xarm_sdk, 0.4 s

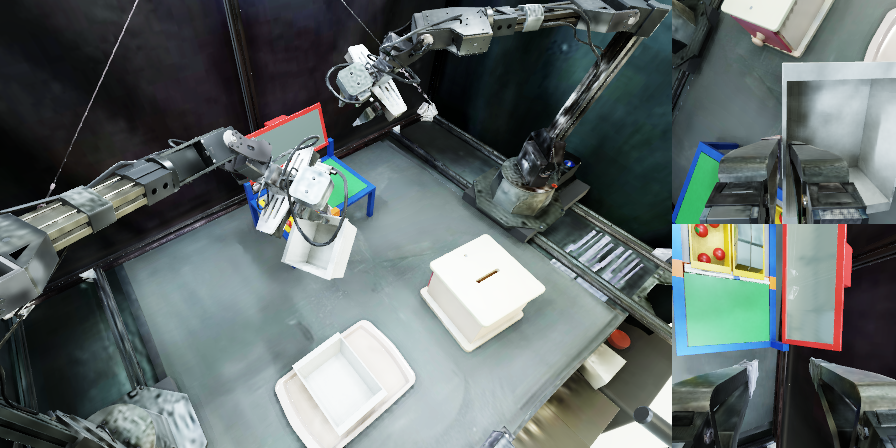R 276 -150 261, 49 30 -82, 85 8 53, 45. L 107 42 219, -29 -56 -78, -41 81 -42, 2. Camera -246 265 681, 53 -38 -76, -59 -81 0
right.set_servo_cartesian([276.0, -149.7, 260.5, 147.3, -12.5, 103.0])
right.set_gripper_position(603)
left.set_servo_cartesian([106.6, 41.5, 218.8, -151.4, -27.4, -166.9])
left.set_gripper_position(31)

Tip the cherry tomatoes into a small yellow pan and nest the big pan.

right.set_servo_cartesian([276.1, -149.6, 260.6, 147.3, -12.5, 103.1])
right.set_gripper_position(599)
left.set_servo_cartesian([61.4, 55.0, 201.7, -159.7, -19.6, -168.5])
left.set_gripper_position(0)
